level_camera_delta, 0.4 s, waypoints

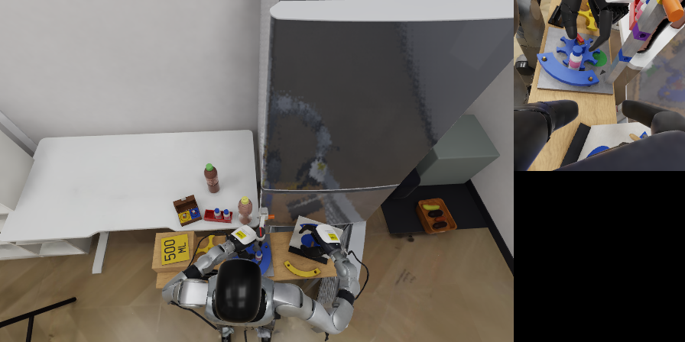R 218 1151 380, -73 66 16, -4 -27 96, 45, tips -19 92 191, -20 151 198, -18 100 111, -38 101 108, -57 105 101. L 25 1251 362, 51 83 -22, 57 -13 81, 43, tips 10 93 193, 11 152 198, 12 102 112, 31 108 109, 50 113 101. Camera 1278, 2 85 53, 100 -2 0

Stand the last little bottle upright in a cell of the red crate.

R500500500500500500505t500500500i500500500m500500500l500500500 L514526490500500500509t500500500i500500500l500500500
